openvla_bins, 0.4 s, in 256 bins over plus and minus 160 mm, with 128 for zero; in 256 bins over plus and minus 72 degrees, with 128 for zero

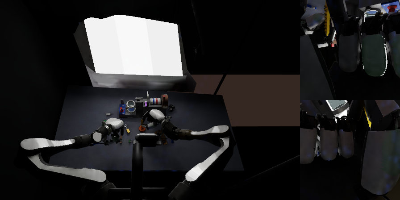R -45 149 1166, -96 26 7, 19 84 -50, 9, tips 30 90 67, 32 55 71, 19 75 5, 35 73 -7, 50 72 -24. L -173 224 1105, 69 56 46, 15 -73 66, 25, tips 39 -103 66, 38 -53 68, 19 -76 8, 34 -73 -5, 46 -74 -24. Camera 1137, 2 -57 -82

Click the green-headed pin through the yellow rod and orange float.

128 128 128 128 128 128 0 128 128 128 128 128 128 128 128 128 128 128 128 128 128 128 134 140 169 137 126 111 85 128 128 128 128 128 128 128 128 128 128 128 128 128 128 128
